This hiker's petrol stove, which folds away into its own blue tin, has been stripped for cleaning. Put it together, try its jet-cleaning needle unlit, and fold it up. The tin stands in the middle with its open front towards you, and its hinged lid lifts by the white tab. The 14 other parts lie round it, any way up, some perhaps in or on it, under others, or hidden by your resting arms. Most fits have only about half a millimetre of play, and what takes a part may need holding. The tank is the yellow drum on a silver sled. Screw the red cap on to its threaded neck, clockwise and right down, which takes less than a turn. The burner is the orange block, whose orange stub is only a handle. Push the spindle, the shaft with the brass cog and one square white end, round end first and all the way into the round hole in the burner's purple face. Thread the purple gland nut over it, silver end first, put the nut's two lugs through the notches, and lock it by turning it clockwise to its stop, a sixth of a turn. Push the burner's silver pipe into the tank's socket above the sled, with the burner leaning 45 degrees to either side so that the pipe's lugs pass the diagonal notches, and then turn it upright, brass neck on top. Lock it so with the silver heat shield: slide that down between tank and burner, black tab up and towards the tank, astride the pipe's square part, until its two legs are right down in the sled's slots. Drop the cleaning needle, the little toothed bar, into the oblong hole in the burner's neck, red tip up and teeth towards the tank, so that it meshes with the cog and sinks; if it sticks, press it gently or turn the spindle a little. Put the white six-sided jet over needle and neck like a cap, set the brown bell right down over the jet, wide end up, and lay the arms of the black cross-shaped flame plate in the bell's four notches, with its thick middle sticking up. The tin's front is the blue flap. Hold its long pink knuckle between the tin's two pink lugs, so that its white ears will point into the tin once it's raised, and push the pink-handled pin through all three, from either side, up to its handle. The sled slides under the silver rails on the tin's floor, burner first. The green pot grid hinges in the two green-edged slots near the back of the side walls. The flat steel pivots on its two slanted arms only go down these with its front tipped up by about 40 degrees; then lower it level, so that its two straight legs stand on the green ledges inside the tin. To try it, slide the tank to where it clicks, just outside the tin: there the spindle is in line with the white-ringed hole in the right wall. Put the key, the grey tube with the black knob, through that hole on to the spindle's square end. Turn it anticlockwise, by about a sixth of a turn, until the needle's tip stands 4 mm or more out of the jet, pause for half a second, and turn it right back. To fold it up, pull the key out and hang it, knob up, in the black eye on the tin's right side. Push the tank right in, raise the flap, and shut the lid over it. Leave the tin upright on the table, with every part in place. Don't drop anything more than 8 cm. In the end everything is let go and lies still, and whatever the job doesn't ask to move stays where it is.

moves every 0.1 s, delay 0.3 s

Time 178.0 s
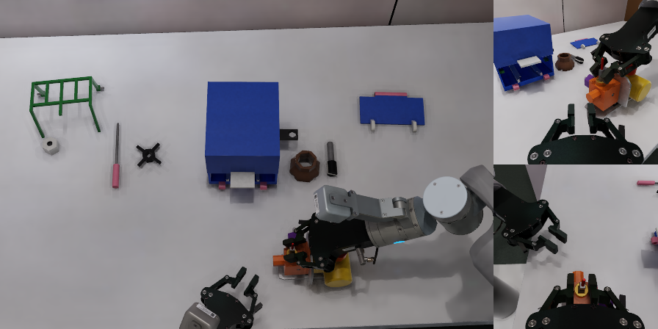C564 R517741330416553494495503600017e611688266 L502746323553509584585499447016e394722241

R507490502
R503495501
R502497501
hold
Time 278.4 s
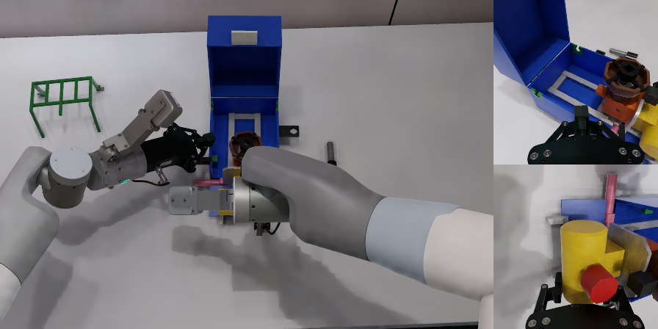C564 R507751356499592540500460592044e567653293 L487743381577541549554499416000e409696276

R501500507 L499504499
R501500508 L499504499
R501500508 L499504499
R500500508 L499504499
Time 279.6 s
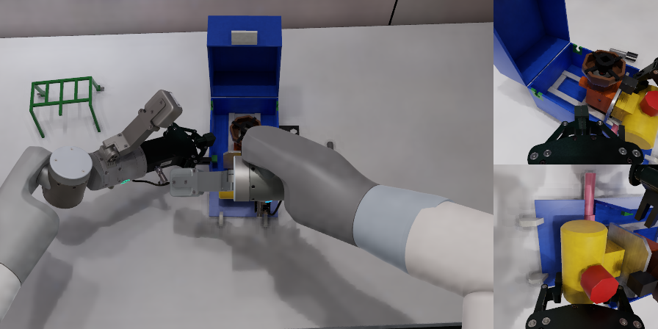C564 R506751363499592539500461592044e563654294 L487743381577541549554499416000e409696276

L499504499
L499504499
L499504499
L499504499
L499504499
R500500501500500500514 L498497498
R500500501500500500509 L496490497
R500500500499500500507 L489480498500498500500
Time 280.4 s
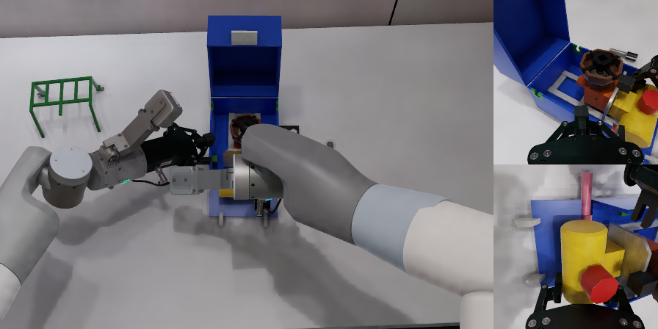C564 R506751363499592540500460592044e562654294 L487743381577541549554499416000e409696275

R499501497 L483470500501495499500
L474471503502491499500
R500501498 L468476504502488499500
R500497496e505501500 L465485504501486499521
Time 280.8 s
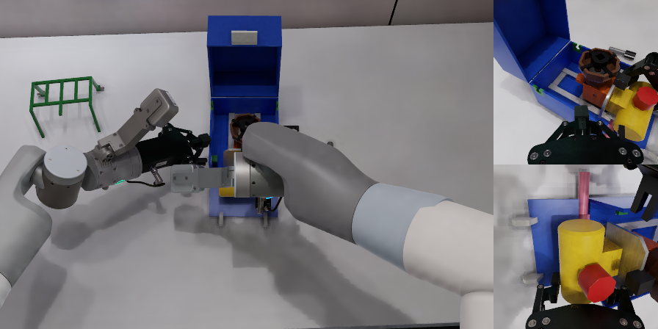C564 R507751364499592540500460592052e562654294 L483738379575543550556499417000e404695273

R500492495e507498499 L466490503501485499521
R499482492 L467495503501486499517
R500474489 L467496503501486499500
R499480493 L458500505501482499500
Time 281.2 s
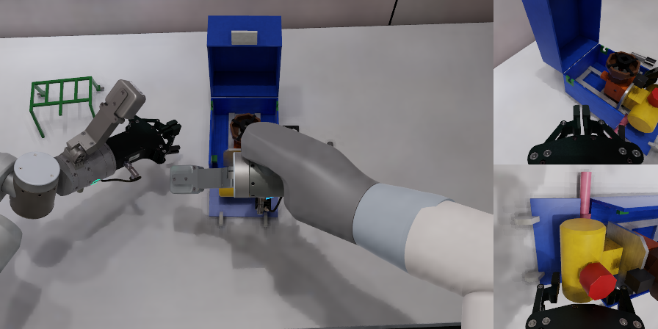C564 R507749362499592539500461592052e564652293 L467733382562542567573500432018e394694266

R500491498 L451502506501479499500e486513480
L440507507501475499500e488515479
L433510507502472498500
L436513506502473498500
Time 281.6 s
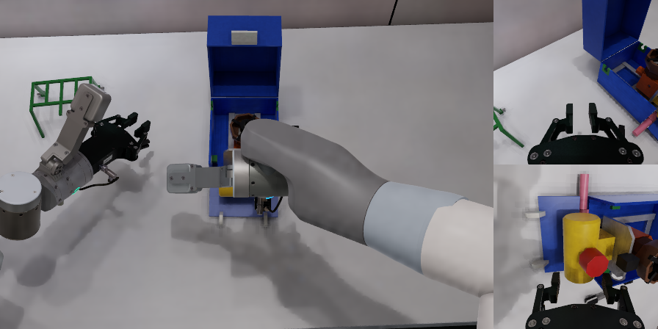C564 R506743360499592539500461592052e566649292 L452733384545541579587501451020e389696260

L442515506501475499500
L452515506501480499500
Re498495499 L458515506501482498500
Re497495499 L467514505501485498500
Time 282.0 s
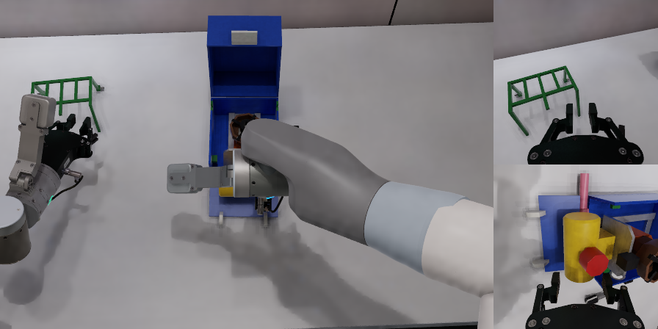C564 R507743360499592539500461592052e566649292 L426739387511539591599501487020e387701254

L474512504501489499500
L483507503500493499500
L488503502500495499500
L495499502e503505500
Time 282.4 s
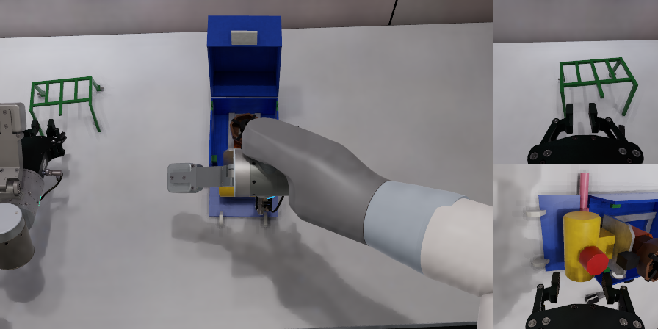C564 R507743360499592539500461592052e565648292 L411745388493538592600500508020e388704254

L498498501e502505499
L500498501
L500497501
L500497501
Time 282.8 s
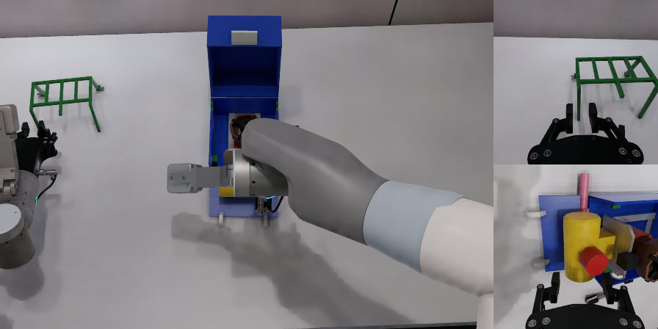C564 R507743360499592539500461592052e565648292 L408747389489538592599500512020e389706254

L500497501
L500497501
L500498501
hold
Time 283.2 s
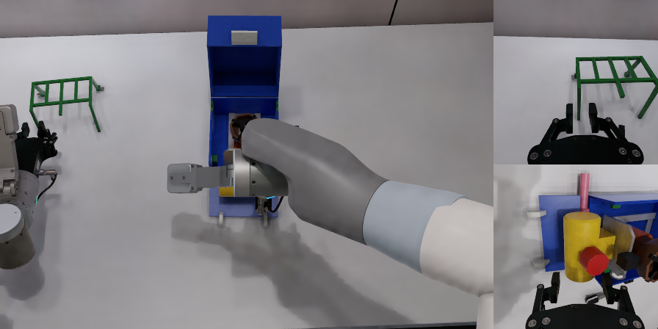C564 R507743360499592539500461592052e565648292 L408747389489538592599499512020e390706255

hold
L499502506
L498504511
L497505511
L498504508501499501500
L499504506
L500505506
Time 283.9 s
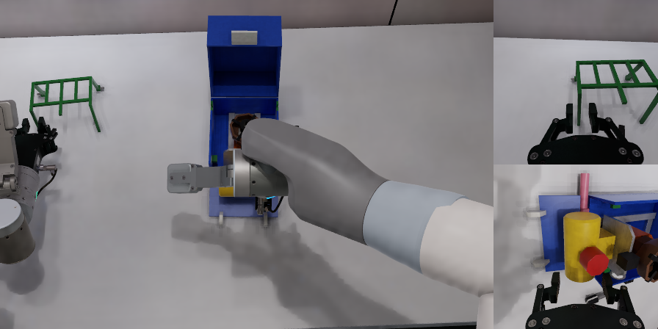C564 R507743360499592539500461592052e565648292 L408748392489538592599499512020e392707256

L499504507
L499504507
L499504506
L499503503500500500480
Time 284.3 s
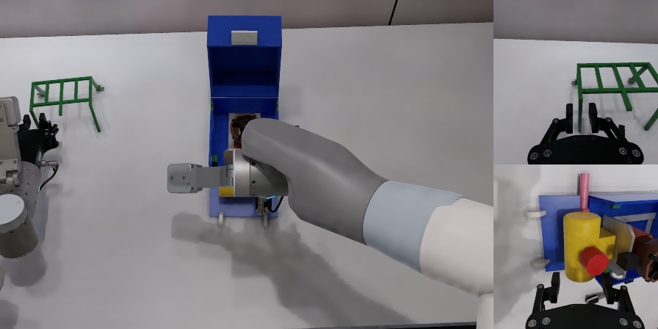C564 R507743360499592539500461592052e565648292 L408749395488537592599499513020e394707258

L499501501500500500480
L499500500500500500489
hold
hold
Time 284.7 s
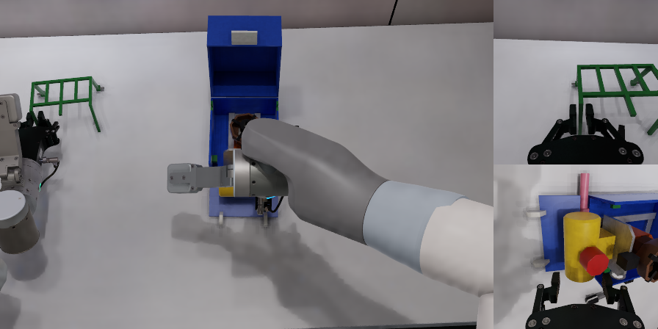C564 R507743360499592539500461592052e565648292 L407750396488537592599499513005e395707260

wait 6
R503496503501502504500 L501493499
R505491507501504508500 L502486498
R511485511500506512500 L509475494498499499496
R513483513499507515500 L515469490497499498496
R517481517500509518500 L533460482496500495496
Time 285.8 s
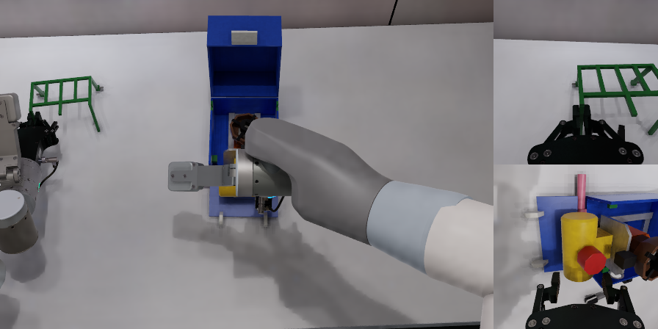C564 R507741361495591540504460592052e569648291 L407748395488538592599499513005e394706259

R519481520500511521500 L543458473493499494496
R522486520500512522500 L557456473492500493496
R523488522500512523500 L562458476491500493496
R523491522499512523500 L570463483489502494496
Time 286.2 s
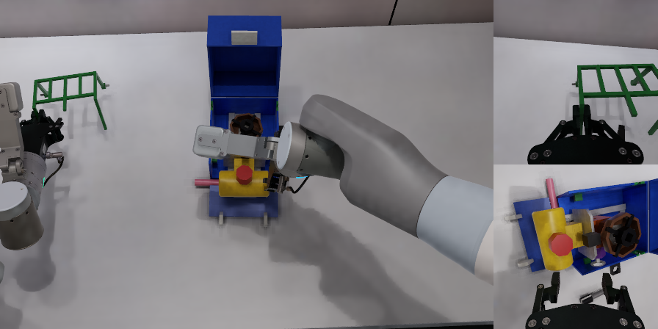C564 R512734367477588541524464590052e581650288 L417736388488547587598495517005e393704259

R524493522499512523500 L574467489488504496496e541499534
R524497522499512523500 L575472495488506498496e549493537
R524500522499512522500 L576477497488507498496
R523505520499511520500 L568484504489507501496
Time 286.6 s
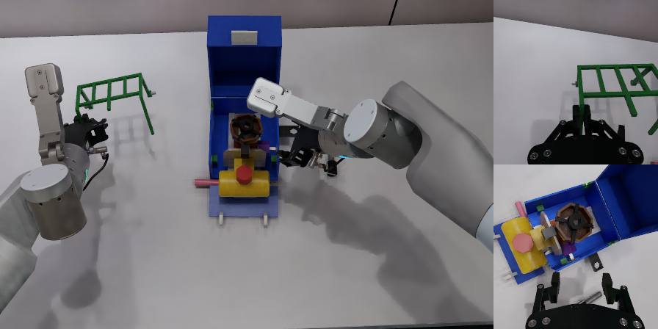C564 R519728376456577546547476585052e593657284 L442723379492562578598491518005e401702267

R521509517500510519500 L563490509491508503496
R516511512499508514500 L552500514492507504496
R512511508499506510500 L546505516493506504496e543467517
R505505504500502505500 L534507516495505504496e535469512
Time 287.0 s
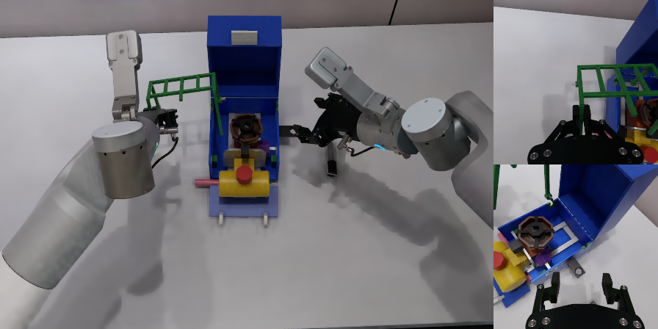C564 R527727385442561554564493577052e599665281 L470718380499574567599493509005e420695280

R504504501e499499500 L524505515497504504496
L514504510498502503496
L510503506
L505501503
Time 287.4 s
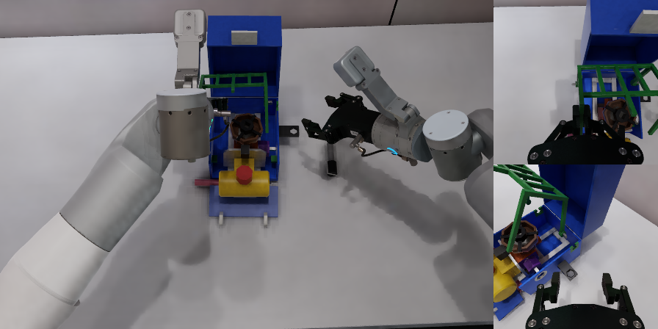C564 R530730387439556556568500574052e600669280 L485721386501579561600498501005e435686285

L502501500e501493501
Le499494501
L498498501
hold
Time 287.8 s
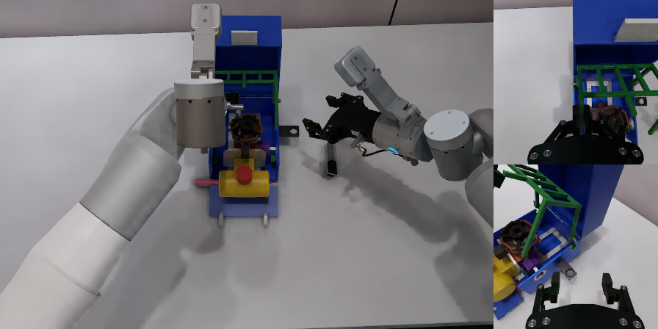C564 R530730387439557556567499574052e600668281 L488722387501580560600498501005e440683286

hold
hold
hold
L501503500499501500496
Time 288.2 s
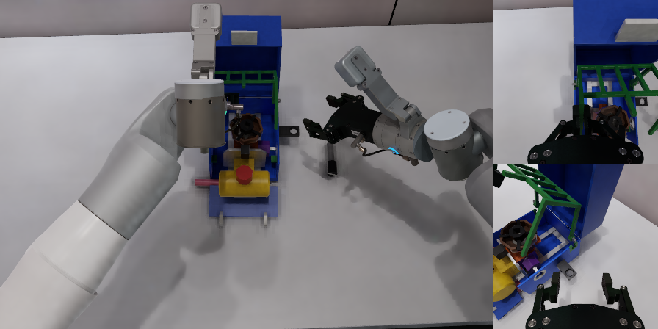C564 R530730387439557556567499574052e600668281 L487722388500580560600499501005e439682286

L500506501
L499505501
L499503501
hold
hold
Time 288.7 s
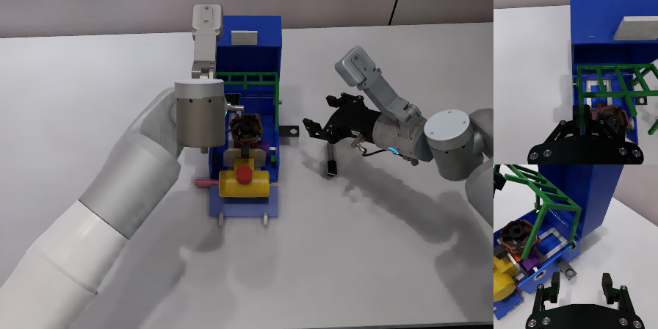C564 R530730387439557556567499574052e600668281 L487723388501580560600499500005e440682286

hold
hold
L499501500500501501496
hold
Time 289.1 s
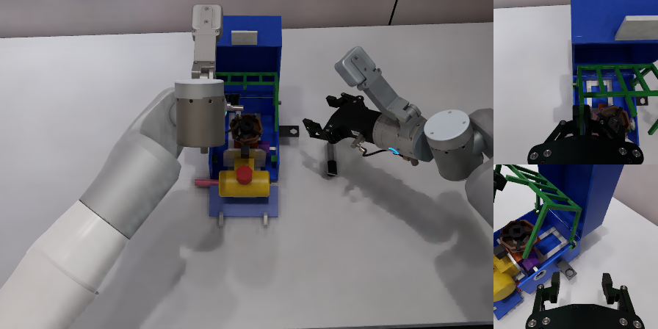C564 R530730387439557556567499574052e600668281 L487723388501580559600499500005e440682286

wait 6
L500503500
L500506500
L500505499
L500506499
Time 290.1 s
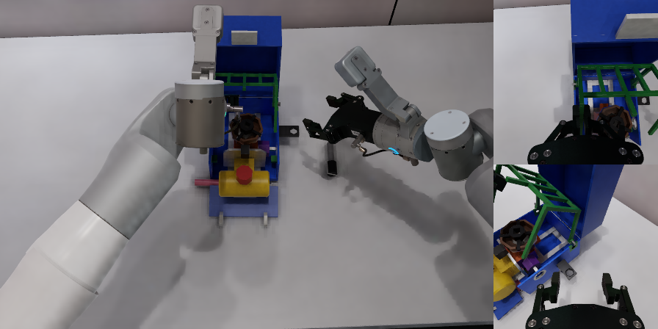C564 R530730387439557556567499574052e600668281 L487723388501580560600500499005e440682286

L500507500
L500510500
L499511499e498498500
L499507499e498496501
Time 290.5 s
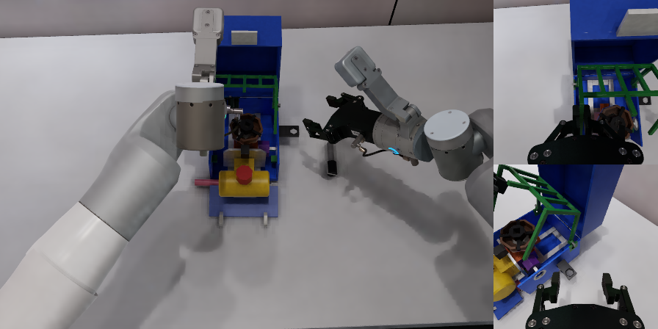C564 R530730387439557556567499574052e600668281 L487726388501580560600500499005e439682286

hold
hold
hold
hold
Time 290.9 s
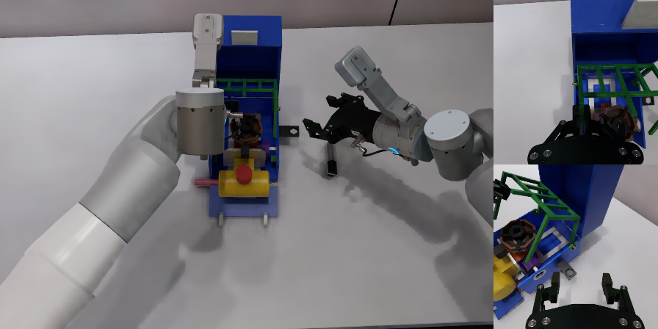C564 R530730387439557556567499574052e600668281 L487727388501580560600500499005e439682286

L500500500
hold
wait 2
L500503495508500500496
L500507491515499500496
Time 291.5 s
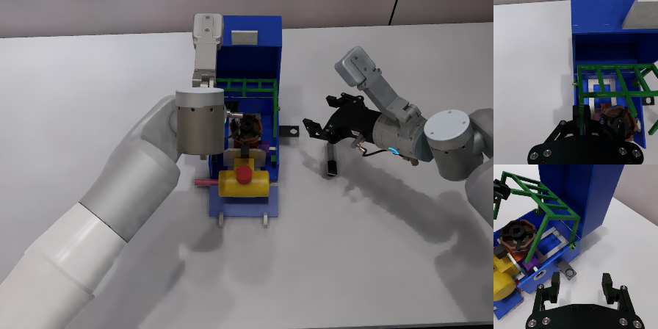C564 R530730387439557556567499574052e600668281 L487727388501580560600500499005e436684286

L500511487517500500496
L500512486517501500496
L500514487517501500496
L500515487517501500496
L500515489516500500496
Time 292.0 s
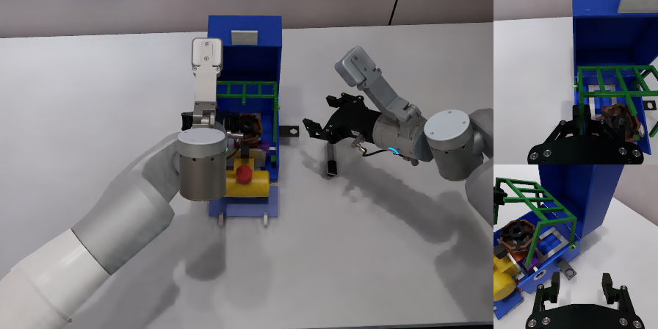C564 R530730387439557556567499574052e600668281 L487729385500564577600500500005e427692283

L500515490513500500496
L500513492509500500496
L500510494504501500496
L500510495504501500496
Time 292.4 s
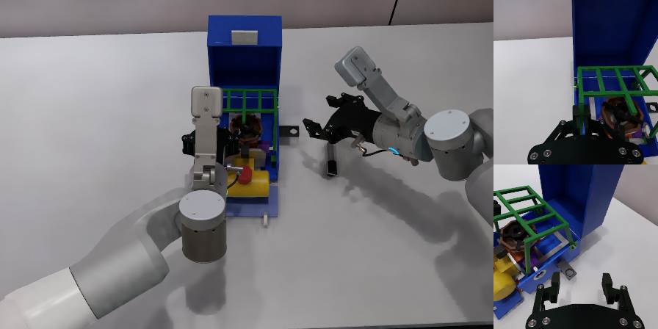C564 R530730387439557556567499574052e600668281 L487733382500543590600500500005e420699279

L500510496507500500496
L500511495508500499496
L500511495508500499496
L500509496504500500496
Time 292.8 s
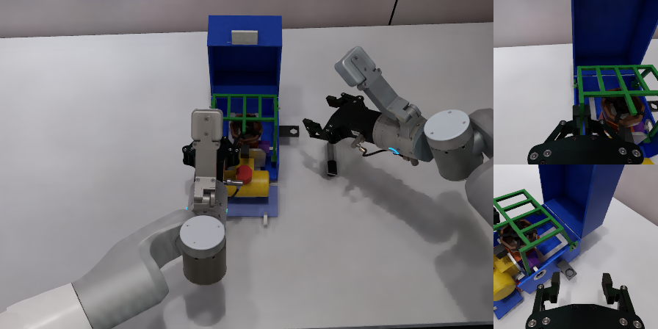C564 R530730387439557556567499574052e600668281 L487735380500535594600500500005e419703277

L500506498
L499504499
L499503499
L500503499
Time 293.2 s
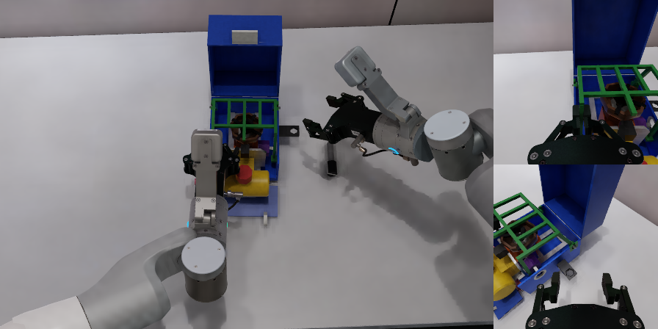C564 R530730387439557556567499574052e600668280 L487737379501527596600499500005e419706275

L500504499
L499504499
L499503499
L500503499
R501504497497505499500 L500503499500500500514
R503507494494509499500 L499503499500500500512
R503510490492511499500 L499503500500500500510
R505512490491514498500 L500500501
R504513488490514498483
R503512488490514498483
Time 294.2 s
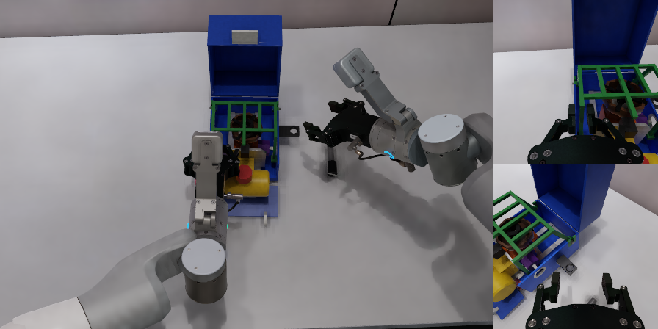C564 R531733385447562558576503565052e601668280 L487738379501528596600500500015e419706275

R504512489491513498488 L501495494
R502512489491512498500 L500492489
R502512490492511498500 L500488482
R501511491492511498500 L499484479
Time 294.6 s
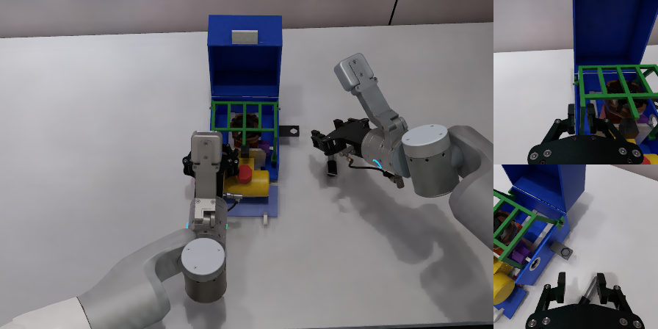C564 R534738381462571559588508547036e601668280 L487737378500528596600500500015e418706275

R503516487489515498500 L501488486
R504519485487519497500 L500494496
R503519484487518497500 Le500505497
R503517486488517497500 Le500506497
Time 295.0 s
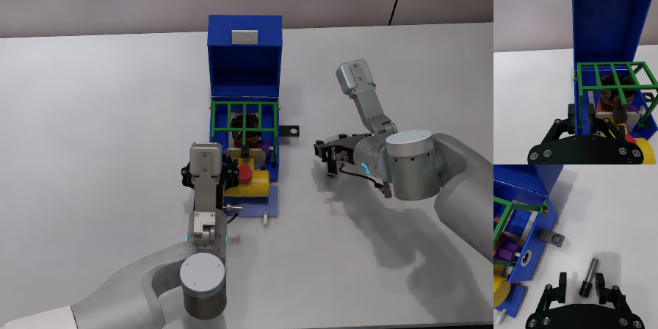C564 R537743378476580555596511527035e599669281 L487733371501528596600500499015e415706274

R503512492492512498500
R500507495495507499500
R500503498498503500500
Re500509499
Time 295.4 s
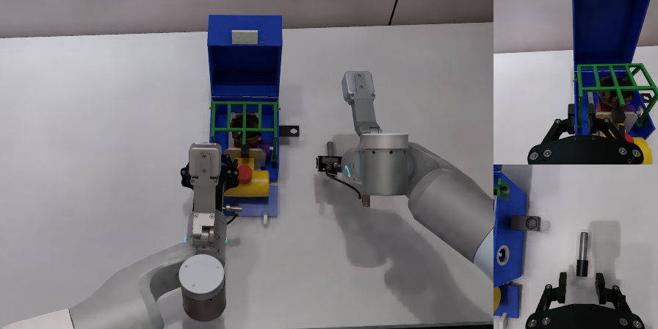C564 R539750372491589545600509502035e595671284 L487733371500528596600500500015e415706273

Re501508499
R501503499
R502502499
hold
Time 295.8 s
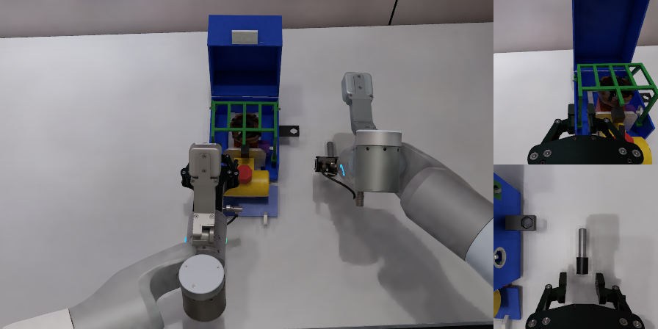C564 R539750372492589544600509499035e594672285 L487733371501528596600499500015e415706273

hold
hold
hold
R500507502499500497500
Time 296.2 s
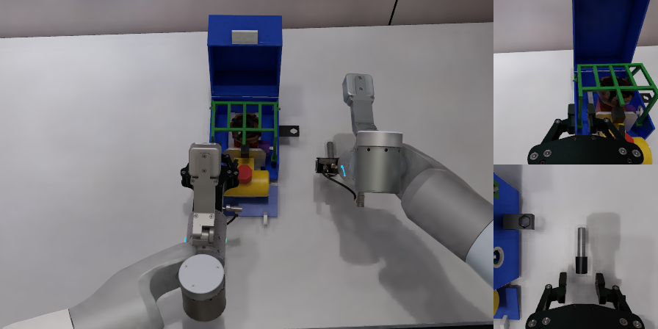C564 R539751372492590544600509499035e594673285 L487733371501528596600500500015e415707273

R499512504499500494500
R498514504499499494500
R498511503499499496500e490513504
R499509503e494515501
R497509502
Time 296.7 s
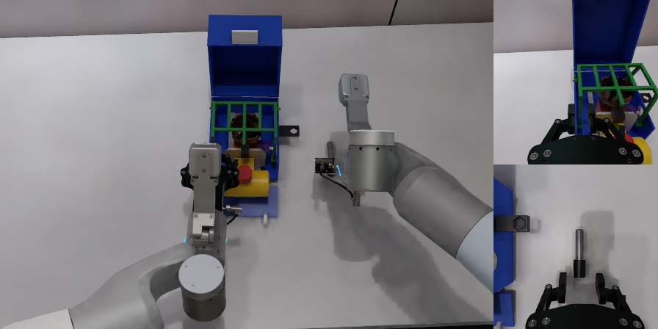C564 R539754373498590543600503499035e591675286 L487733371501528596600500500015e415707273

R499509501
R499508503
R499508503
R500506501e497510500
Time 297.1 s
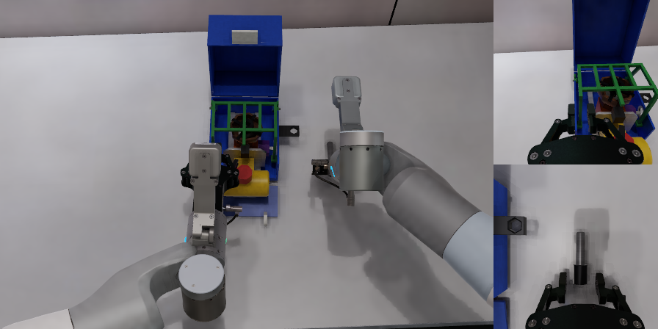C564 R539757374499590543600501500035e589678287 L487733371501528596600500500015e415707273

R500503500500500499465e499509499
R499502499500500500465
R499501500500500500477
R499501500500500500484
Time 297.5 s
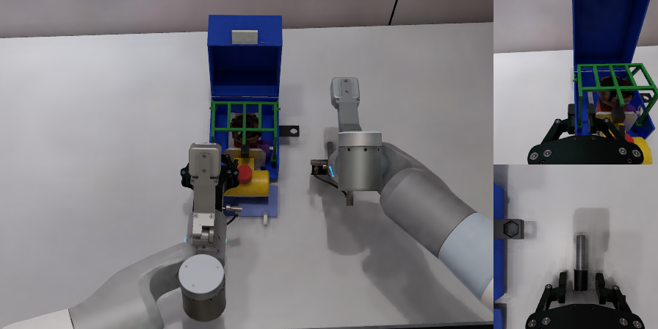C564 R539759375499590543600501500024e588680287 L487733371501528596600500500015e415707273

R499501500500500501484
R499501500499500501484
hold
hold
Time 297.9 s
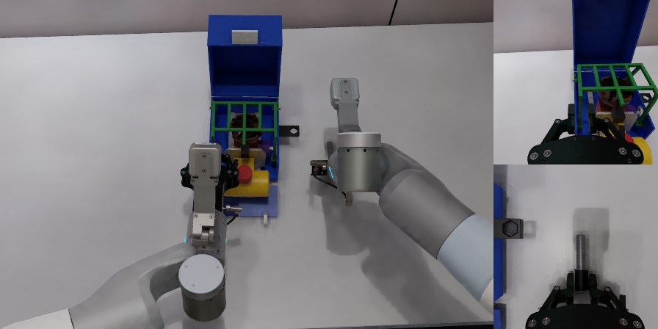C564 R539759375499590543600501500018e588681287 L487733371501528596600500500016e415707273

hold
hold
R500493499501499500490 L501495500497503501500
R500486500502499500490 L503489500495507502500
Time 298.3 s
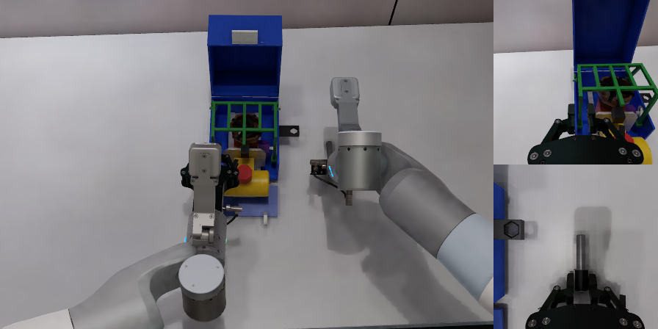C564 R539759375499590543600501500018e588681287 L487733371501528596600500500016e414706273

R499481502508497501490 L503479503493511503500
R498479504513495503490 L503476503490513504500
R497486503520489504490 L503473504487517506500
R497492503525485503490 L505474504484522507500
R497499498524480501490 L502477507484522507500
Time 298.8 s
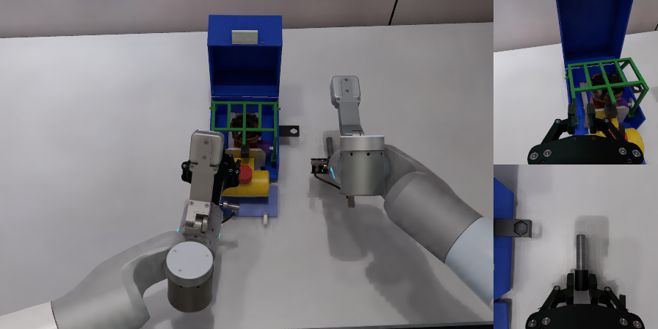C564 R537752376494583555600503507018e595681283 L490728371516543589598504480016e409698275

R497499498522478500490 L500480509484521507500
R499499499517480498490 L501490507485519506500
R500499500513481496490 L501496507487516506500
R499497502511482495490 L501504506490512505500
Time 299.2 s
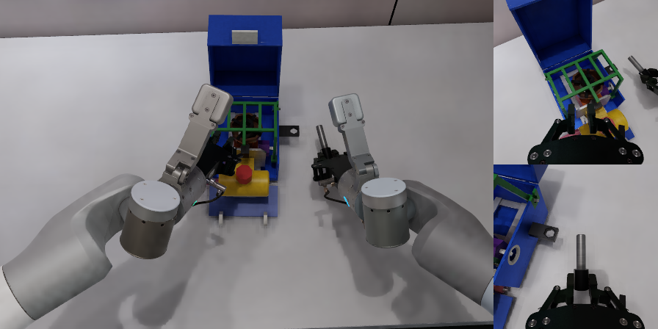C564 R535750377475562574595499532018e603681276 L492723371536564568587504451016e407686277

R501496503510483494490 L501505506492510504500
R499495504509479491490 L499504504496505503500
R499494504509475488490 L498500504
R500492506507474484490
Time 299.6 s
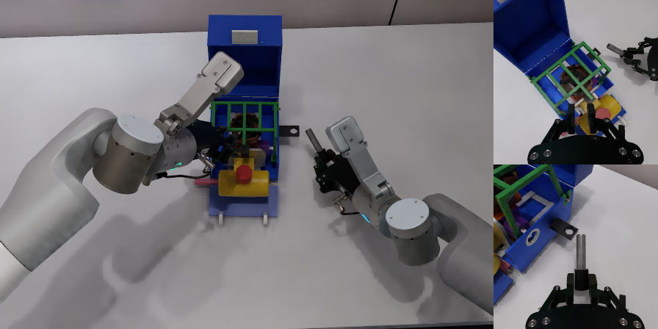C564 R533750376458553574582487556018e607680273 L494724371544576548574499433016e411677280

R498492506505473482490
R496490508502474480490 Le500490500
R497491508499475479490 Le500489500
R496489507499479481490 L498499502
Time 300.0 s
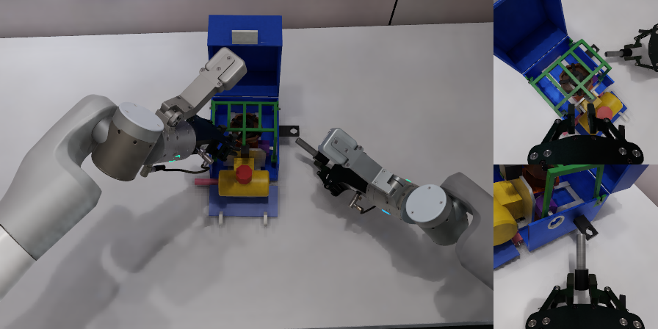C564 R532750376444558559550467580018e604676276 L493724372543577548574500433016e413674281

R496489508499483483490
R496492505499488488490
R496493505500493493490
R499496503501497497490
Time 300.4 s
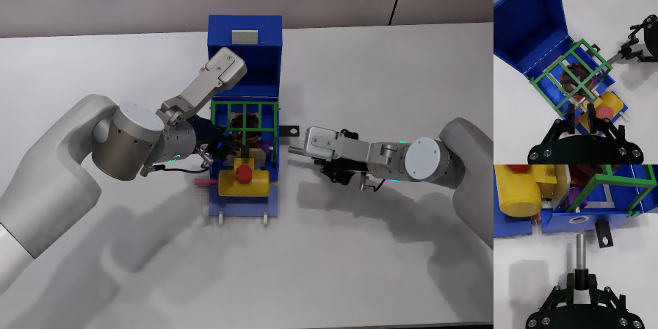C564 R532750376447575539513462592018e597670283 L493724372543577548574500433016e413673281

R499497502 Le500493500
R500497502 Le500494500
R500497501
R500497501
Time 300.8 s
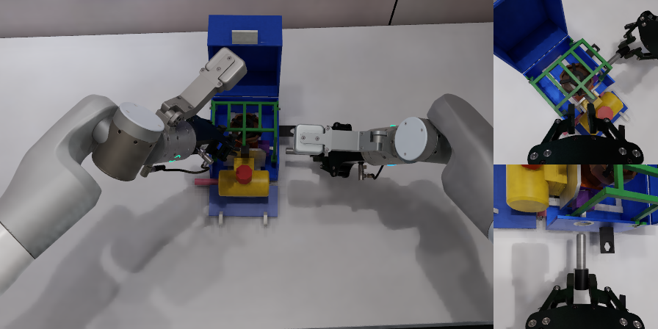C564 R531748377449578536506461592018e593668286 L493724372543577548574500433016e413672281

R500498501
hold
hold
hold
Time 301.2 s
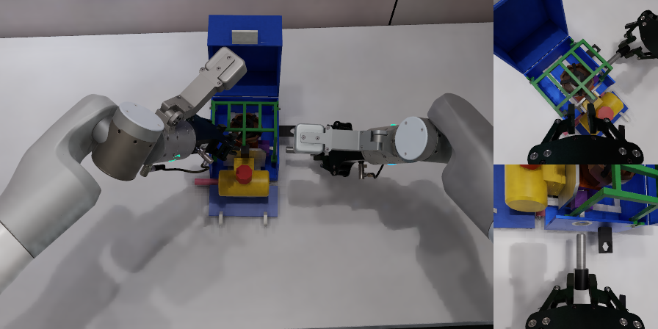C564 R531748378449578536505461592018e593668286 L493724373543577548574500433016e413671281

hold
hold
R497499500
R494499501501499500490
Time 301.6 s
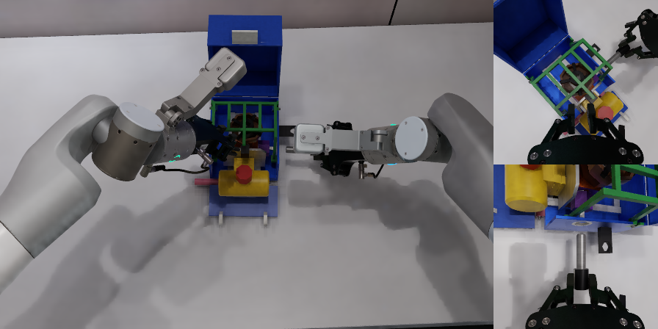C564 R531748378449578536505461592018e593668286 L493724372543577548574500433016e413671281

R493500501
R493500500502499500490
R493500500
R494500499501499500490
R497500501
hold
